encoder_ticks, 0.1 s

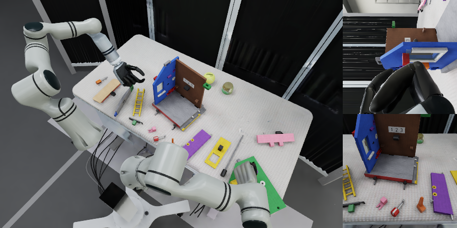R joints 17 -81 -25 -43 -101 91 -31, 304 -444 30, 32 -21 -92, 55 84 -1, 20, tips -15 98 107, -32 117 133, -29 87 77, -41 86 60, -60 81 54. L joints -37 -66 -58 -73 -125 67 79, 388 179 197, 58 -82 -1, -1 0 -100, 24, tips 16 95 111, 41 115 137, 36 84 80, 48 85 63, 64 81 53. Camera -136 -338 976, 46 31 -83, 57 -82 0
2242,1124,1766,1562,903,3086,1690,20,-15,98,107,-32,117,133,-29,87,77,-41,86,60,-60,81,54,1623,1296,1392,1218,627,2812,2946,24,16,95,111,41,115,137,36,84,80,48,85,63,64,81,53

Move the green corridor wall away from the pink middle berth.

2242,1119,1766,1577,903,3087,1705,35,-16,97,110,-32,120,134,-29,87,77,-41,86,60,-60,81,54,1623,1296,1392,1218,627,2812,2946,30,16,95,110,41,115,137,36,84,80,48,85,63,64,81,53
